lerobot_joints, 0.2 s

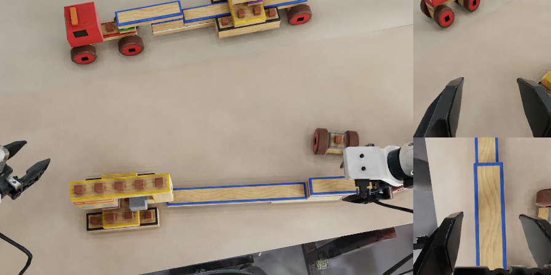R joints -89 -92 114 19 55 -24 67, 245 -246 80, 2 50 -87, 100 -6 -1, 55. L joints -48 90 -58 27 -75 0 -54, 337 285 119, 65 -56 -51, -65 -76 0, 49. Camera 70 17 929, 31 -3 -95, -10 -100 0
{"right_j1.pos": -89.2, "right_j2.pos": -91.5, "right_j3.pos": 113.9, "right_j4.pos": 19.3, "right_j5.pos": 54.6, "right_j6.pos": -24.0, "right_j7.pos": 67.1, "right_grip.pos": 68, "left_j1.pos": -48.5, "left_j2.pos": 90.0, "left_j3.pos": -57.9, "left_j4.pos": 26.9, "left_j5.pos": -75.0, "left_j6.pos": 0.3, "left_j7.pos": -53.5, "left_grip.pos": 61}

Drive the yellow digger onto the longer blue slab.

{"right_j1.pos": -88.1, "right_j2.pos": -91.2, "right_j3.pos": 114.5, "right_j4.pos": 17.8, "right_j5.pos": 54.0, "right_j6.pos": -24.8, "right_j7.pos": 64.1, "right_grip.pos": 69, "left_j1.pos": -48.5, "left_j2.pos": 90.0, "left_j3.pos": -57.9, "left_j4.pos": 26.9, "left_j5.pos": -75.0, "left_j6.pos": 0.3, "left_j7.pos": -53.5, "left_grip.pos": 61}
